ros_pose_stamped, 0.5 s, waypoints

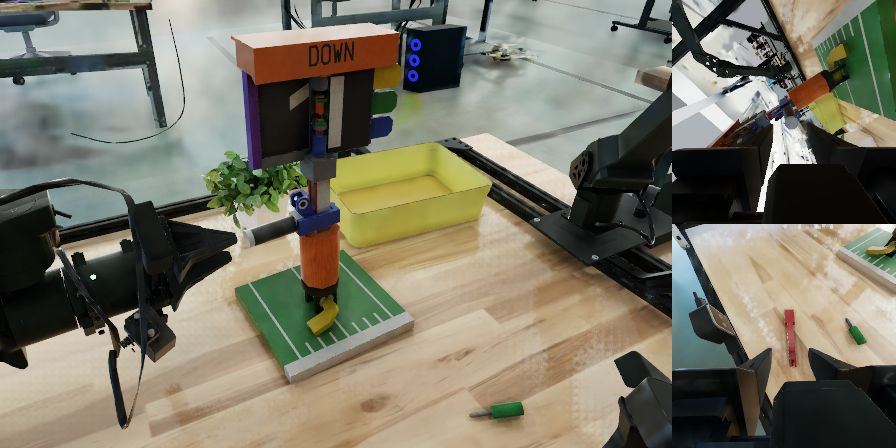R -304 -105 58, 34 55 -77, 84 -54 -1, 41. L 29 88 149, 10 -99 -4, 52 9 -85, 36. Camera -391 168 452, 75 -37 -55, -45 -89 0
right_pose: {position: {x: -0.3035, y: -0.1047, z: 0.0577}, orientation: {x: -0.824, y: -0.452, z: -0.297, w: 0.169}}
right_gripper: {position: 0.0407}
left_pose: {position: {x: 0.0294, y: 0.0880, z: 0.1494}, orientation: {x: 0.159, y: 0.702, z: -0.657, w: 0.223}}
left_gripper: {position: 0.0365}

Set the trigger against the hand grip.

right_pose: {position: {x: -0.2862, y: -0.0835, z: 0.0222}, orientation: {x: -0.825, y: -0.458, z: -0.287, w: 0.165}}
right_gripper: {position: 0.0399}
left_pose: {position: {x: 0.0294, y: 0.0878, z: 0.1493}, orientation: {x: 0.160, y: 0.702, z: -0.657, w: 0.222}}
left_gripper: {position: 0.0377}
